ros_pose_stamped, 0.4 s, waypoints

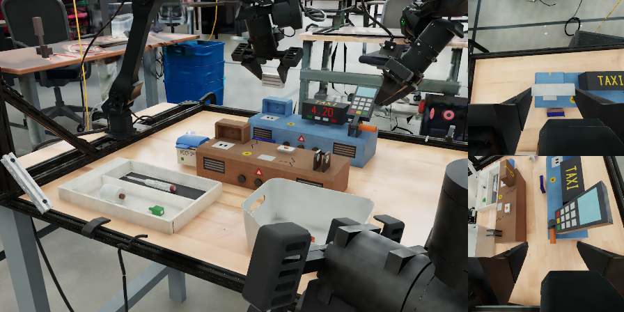R 163 -201 161, -20 50 -84, 96 -6 -27, 79. L 193 93 179, 49 -2 -87, -5 -100 0, 61. Camera -844 -372 426, 81 45 -38, 49 -87 -1
right_pose: {position: {x: 0.1625, y: -0.2011, z: 0.1614}, orientation: {x: -0.723, y: -0.631, z: -0.093, w: 0.266}}
right_gripper: {position: 0.0790}
left_pose: {position: {x: 0.1932, y: 0.0928, z: 0.1791}, orientation: {x: 0.967, y: -0.027, z: 0.254, w: 0.006}}
left_gripper: {position: 0.0608}

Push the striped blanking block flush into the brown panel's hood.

right_pose: {position: {x: 0.1625, y: -0.2010, z: 0.1614}, orientation: {x: -0.723, y: -0.631, z: -0.093, w: 0.266}}
right_gripper: {position: 0.0796}
left_pose: {position: {x: 0.0549, y: 0.0636, z: 0.1777}, orientation: {x: 0.975, y: -0.068, z: 0.210, w: 0.036}}
left_gripper: {position: 0.0199}
